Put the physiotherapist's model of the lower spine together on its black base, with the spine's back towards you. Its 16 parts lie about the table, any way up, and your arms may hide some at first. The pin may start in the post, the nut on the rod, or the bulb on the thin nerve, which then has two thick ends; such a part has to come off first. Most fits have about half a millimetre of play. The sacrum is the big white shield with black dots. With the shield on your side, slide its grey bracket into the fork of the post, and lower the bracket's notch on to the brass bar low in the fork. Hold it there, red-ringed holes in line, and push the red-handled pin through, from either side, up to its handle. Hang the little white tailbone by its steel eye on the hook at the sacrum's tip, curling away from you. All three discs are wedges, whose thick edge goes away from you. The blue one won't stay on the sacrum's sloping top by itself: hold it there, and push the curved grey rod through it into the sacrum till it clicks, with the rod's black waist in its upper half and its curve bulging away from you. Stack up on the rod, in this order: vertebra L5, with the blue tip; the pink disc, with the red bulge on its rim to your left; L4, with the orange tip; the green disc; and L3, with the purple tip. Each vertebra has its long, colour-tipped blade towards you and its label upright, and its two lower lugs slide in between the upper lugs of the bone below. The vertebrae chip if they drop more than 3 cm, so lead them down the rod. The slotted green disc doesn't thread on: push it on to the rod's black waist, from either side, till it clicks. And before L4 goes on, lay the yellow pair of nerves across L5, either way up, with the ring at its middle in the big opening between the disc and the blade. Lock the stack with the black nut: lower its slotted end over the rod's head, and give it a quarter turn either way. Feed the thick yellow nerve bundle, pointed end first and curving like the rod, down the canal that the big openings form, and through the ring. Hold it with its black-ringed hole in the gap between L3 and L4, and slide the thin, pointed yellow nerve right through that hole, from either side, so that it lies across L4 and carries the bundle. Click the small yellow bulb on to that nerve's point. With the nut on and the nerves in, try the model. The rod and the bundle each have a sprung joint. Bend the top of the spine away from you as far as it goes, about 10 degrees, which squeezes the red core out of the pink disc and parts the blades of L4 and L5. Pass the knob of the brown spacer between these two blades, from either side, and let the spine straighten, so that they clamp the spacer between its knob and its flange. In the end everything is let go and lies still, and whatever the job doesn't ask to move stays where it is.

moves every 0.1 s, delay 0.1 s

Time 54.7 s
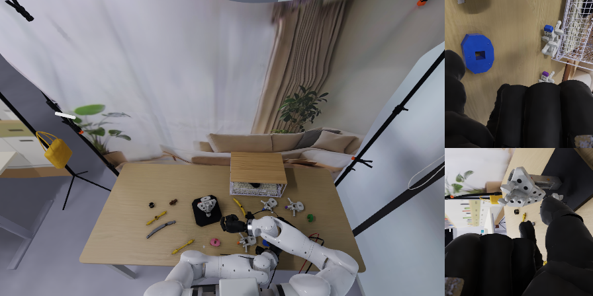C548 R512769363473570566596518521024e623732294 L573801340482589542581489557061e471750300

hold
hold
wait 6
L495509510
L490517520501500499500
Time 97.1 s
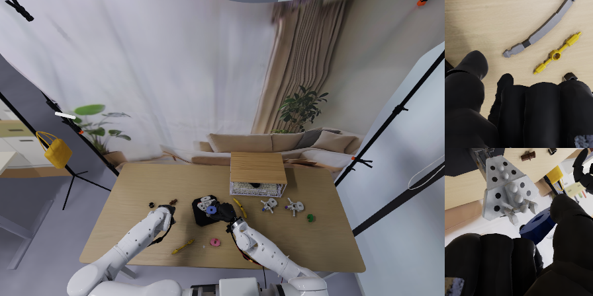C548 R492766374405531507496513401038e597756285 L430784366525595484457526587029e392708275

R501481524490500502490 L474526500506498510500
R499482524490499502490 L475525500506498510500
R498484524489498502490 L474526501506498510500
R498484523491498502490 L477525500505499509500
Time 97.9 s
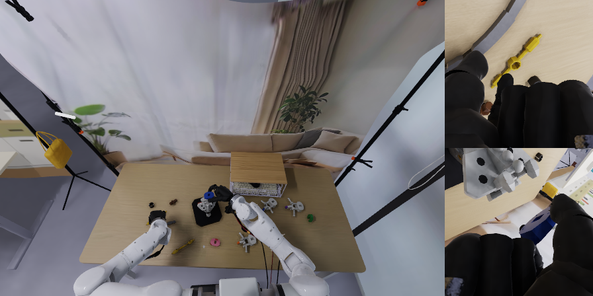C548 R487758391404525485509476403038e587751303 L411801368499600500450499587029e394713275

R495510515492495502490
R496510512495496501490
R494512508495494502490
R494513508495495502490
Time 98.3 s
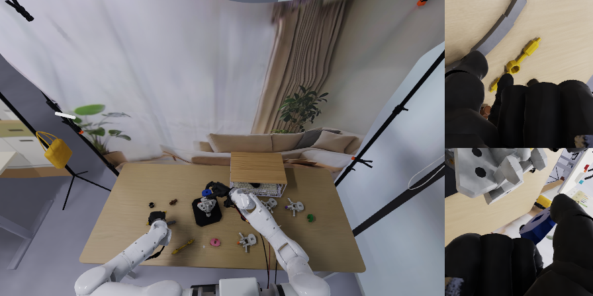C548 R484763395406520474518467407038e582747310 L412801368499600500450499587029e394714275

R495511507495496501490
R497508505496497500490
R497506504498497500490
R497506503498497501490
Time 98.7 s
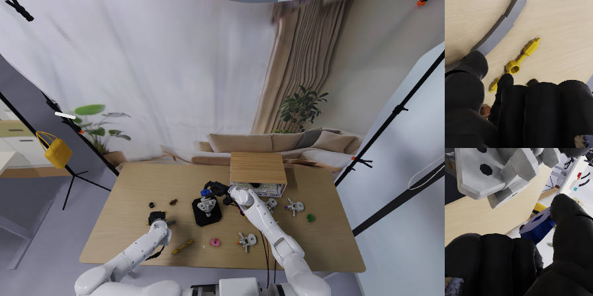C548 R482766398407517468523462410038e577744314 L412801368499600500450499587029e394714275

R497507503497498501490
R497507503497498500490
R497506503498497500490
R498504502
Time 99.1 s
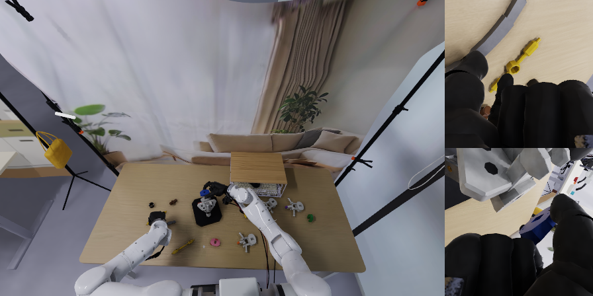C548 R481768399408515464527459413038e575743316 L412801368499600500450499587029e394714275

R500502501
hold
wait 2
L500513500501501500500
L500527501
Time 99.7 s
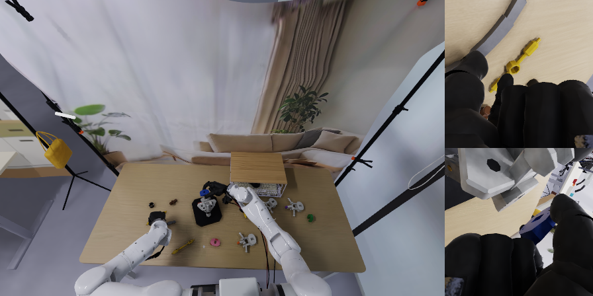C548 R481769399408515464527459413038e574742316 L412802368499600502451498587029e395715275

L499532498
L499528499
L499518500
L500512499
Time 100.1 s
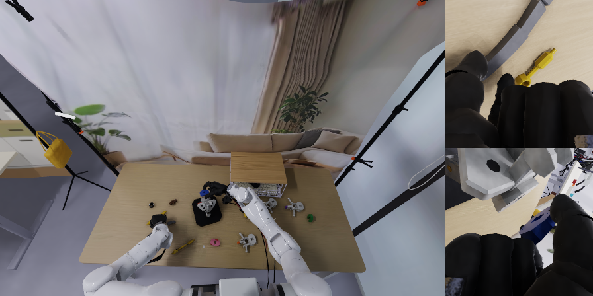C548 R481769399408515464527459413038e574742316 L412813368499600501451498587029e397720277

L502506501500501499493
L504504502500501499493
L504502504500500500488
L505501504500500500491
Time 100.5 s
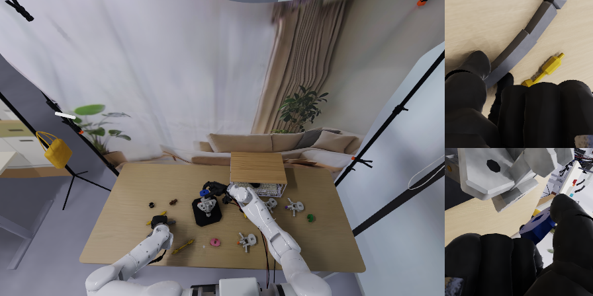C548 R481769399408515464527459413038e574742316 L413815368499600501451499587019e398722278

L503500503500500500490
L501499502501500500493
hold
hold
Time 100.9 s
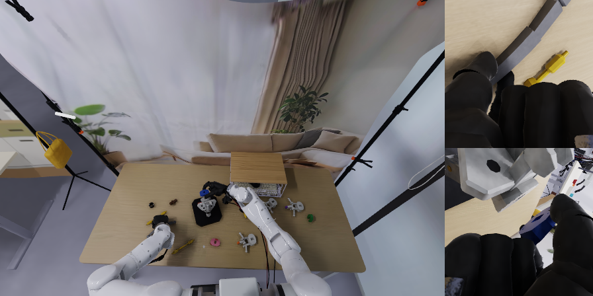C548 R481769399408515464527459413038e574742316 L413815369499600501451499587015e398722278

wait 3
L500488500
L500476500
L500469503
L501470504
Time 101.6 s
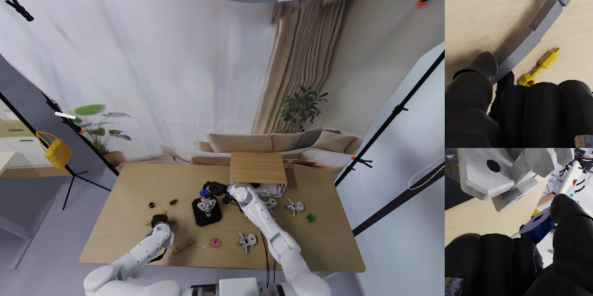C548 R481769399408515464527459413038e574742316 L413809368499600501451499587015e397719277

L501482503
L500492502
L500498500
hold
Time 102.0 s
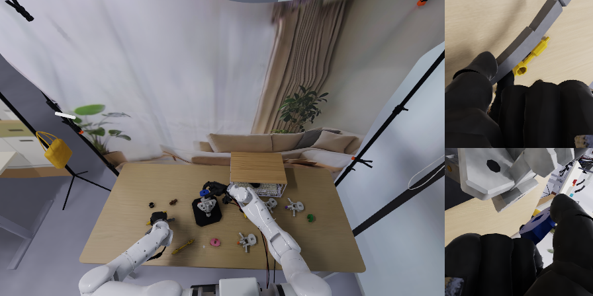C548 R481769399408515464527459413038e574742316 L413804369499600501451498587014e395716276

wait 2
R501507497 L507488505501500495490
R502514494 L514478509503501490490
R501513495 L518470515505501488490
R500506498 L519470513505501487490
L517473512505501489490
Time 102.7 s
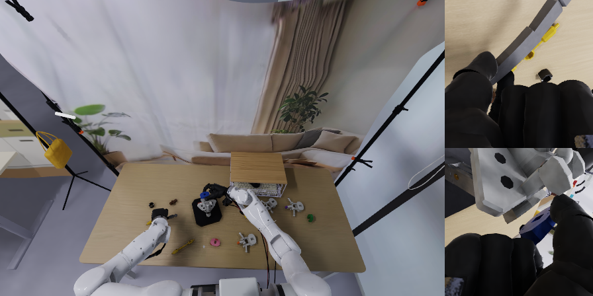C548 R481772397408515463528459413038e575743315 L420795373516599506452503588014e394713274

L516474511505501489490
L519474511504501487490
L516476511504501489490
L516475511505501489490
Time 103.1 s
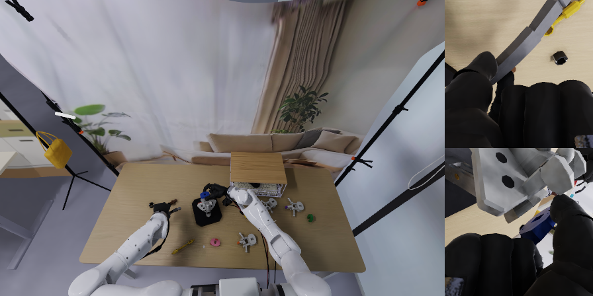C548 R481772397408515464527459413038e575743315 L427785378532594512453505588014e392711272

L519474511505501487490
L516478510504501490490
L516478511504501489490
L520476512505501486490
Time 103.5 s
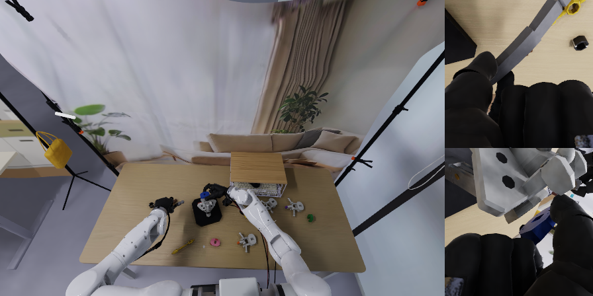C548 R481772397408515464527459413038e574743315 L434776382548586517455507589014e392710272

L515480511504501489490
L516481510504501489490
L520478513505501486490
L515482511504501490490
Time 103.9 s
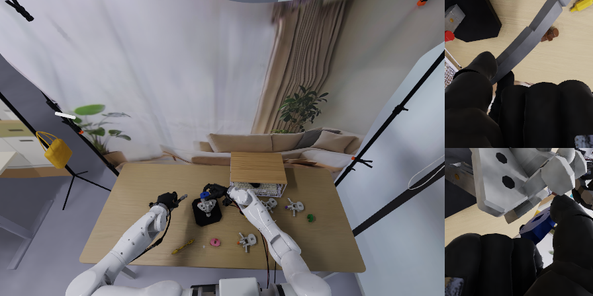C548 R481772397408515464527459413038e574743315 L442766387563574522458509590014e392710272

L514483511503500490490
L519479513504500486490
L515483510504501489490
L515485510504501489490
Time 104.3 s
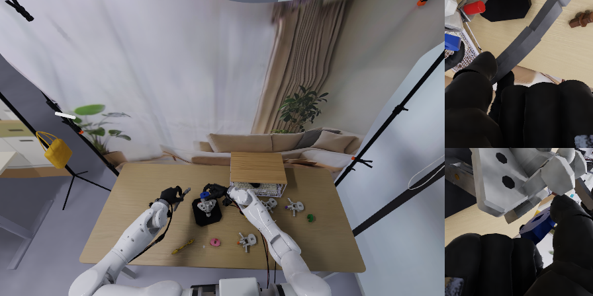C548 R481772397408515464527459413038e574743315 L449759391574562525461510591014e393713274

L519481513505500486490
L515485510504500489490
L515486510503501489490
L520483513504501485490
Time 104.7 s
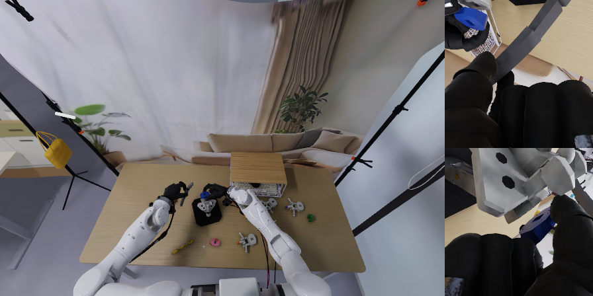C548 R481772397408515464527459413038e574743315 L455752395584547527464511593014e395716276

L514487510504500489490
L514488511504500489490
L520484514505501485490
L515489509503501490490
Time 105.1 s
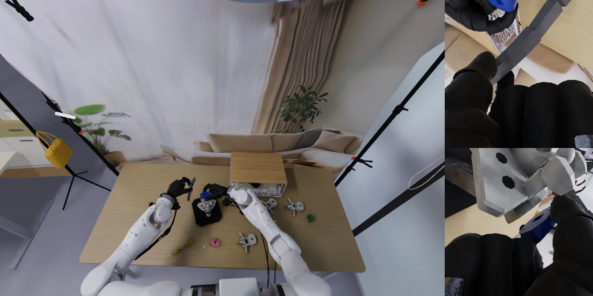C548 R481772397408515464527459413038e574743315 L463745400592528529468511594014e398721279

L513492509502500490490
L516488512504500487490
L516491510503500489490
L511494509502500491490
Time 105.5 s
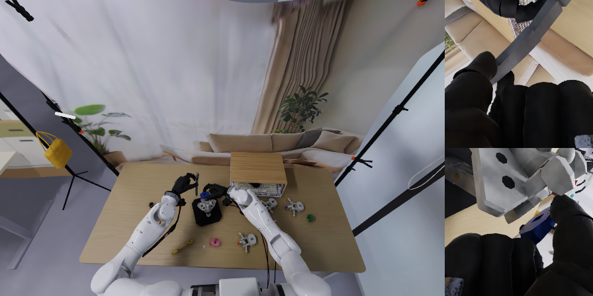C548 R481772397408515464527459413038e574743315 L469741404595513529470511595014e402727283

L510493508503500492490
L509494507502500493490
L508496505502500494490
L506496505502500495490
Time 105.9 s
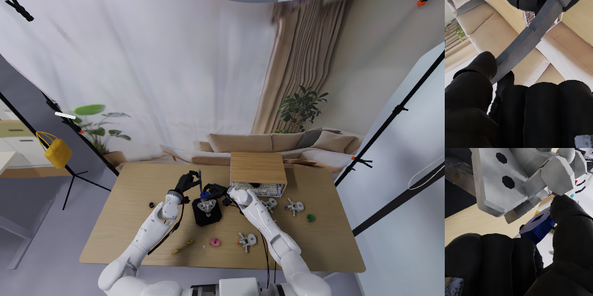C548 R481772397408515464527459413038e574743315 L473738407596502528471510595014e406730285

L504501502501500497490
L502505500500499498490
L502508499500499498490
L503508498500500498490
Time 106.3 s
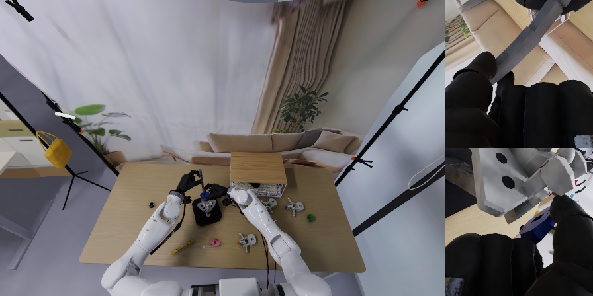C548 R481772397408515464527459413038e574743315 L475739407596499529471510595014e407732286

L502506499
L500503500
hold
hold
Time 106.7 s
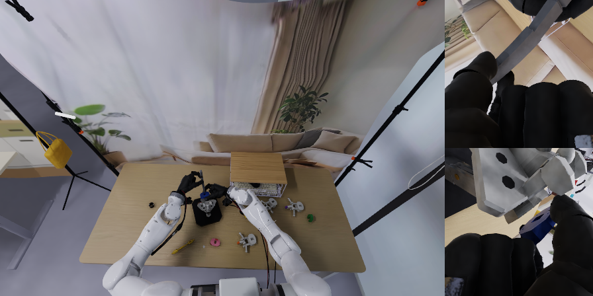C548 R481772397408515464527459413037e574743315 L475740407596498529472511595014e408733285

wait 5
L501503499499500500490
L501506499497500501490
L501504499
hold
hold
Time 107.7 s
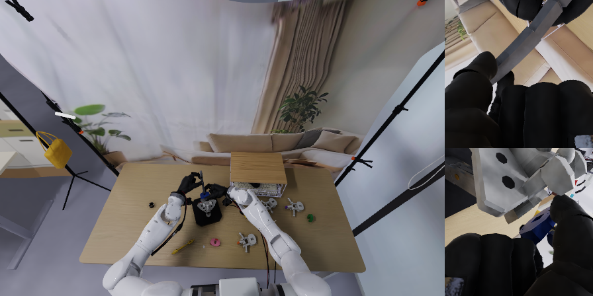C548 R481772397408515464527459413037e574743315 L475742407596499529471513595014e408733285

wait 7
L500503499
L500505498
L501508497
L501509497
L501510497
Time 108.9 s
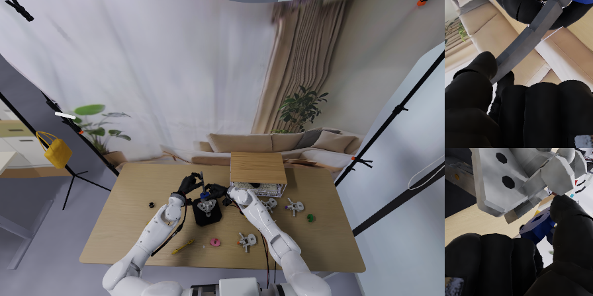C548 R481772397408515464527459413037e574743315 L476743406596499529472513595014e408733285

L501511497
L501512496
L501513495
L501513496
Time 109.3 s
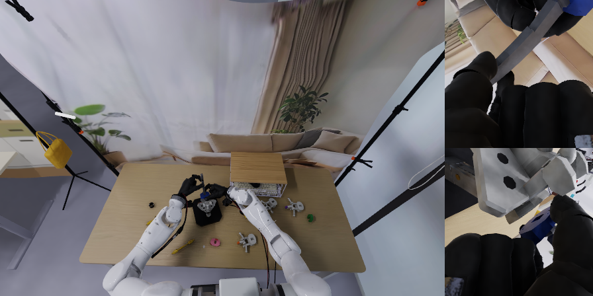C548 R481773397408516464527459413037e574743315 L476747404596499529472512595014e408734284

L502512496
L502512496
L501510497
L501509497
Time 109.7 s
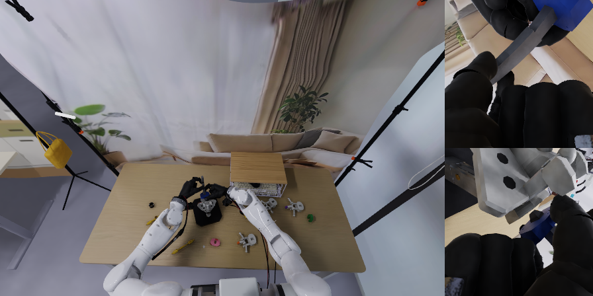C548 R481773397408516464527459413037e574743315 L477750403596499529472512595014e408735283

L501509497
L501509497
L501509497
L501506498
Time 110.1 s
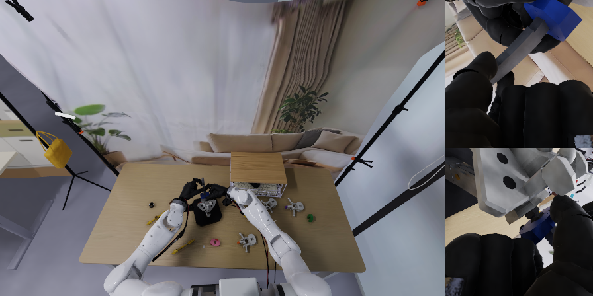C548 R481773397408515464527459413037e574743315 L477752402596499529472512595014e409736282

L500504499
L500503500
L500503500
L500503500
L500503500
L500503499
L500503499
L500503499
L500503499
L500503499
L500503500
L501502500
L500502500
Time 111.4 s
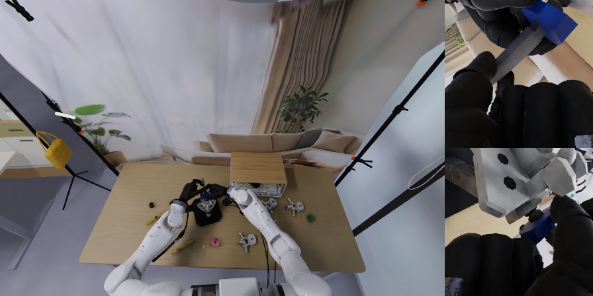C548 R481773397408515464527459413037e574743315 L477753402596499529472513595014e409736282

L500501500
hold
R500500500500500500514
hold
R500500500500500500494
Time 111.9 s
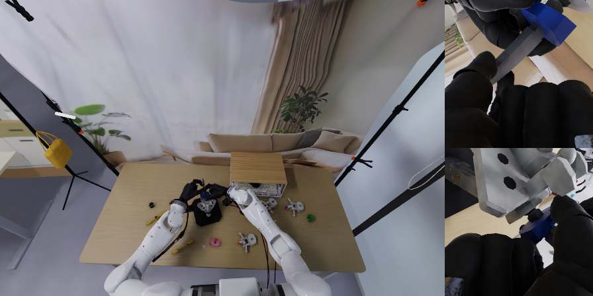C548 R481772397408515464527459413044e574743315 L477753402596499529472513595014e409736282

R501501500499500500490
R501501500
R501501500
R500501500
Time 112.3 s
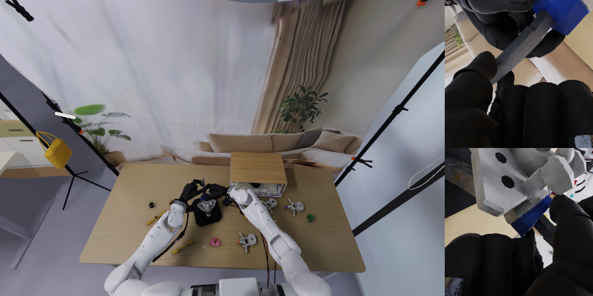C548 R481772397408515464528458413037e575743315 L477753402596499529472513595014e409736282

hold
R501503499500500500512
R502506498500500500512
R509504501500500500506
R516501505
R520500508
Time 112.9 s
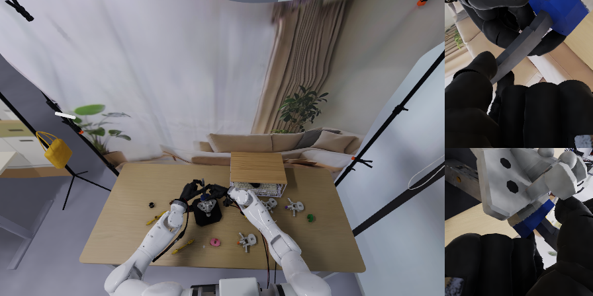C548 R484773397408515463528459414044e575743315 L477753402596499529472513595014e409736282

R517499507
R515499506
R511499505
R510500504
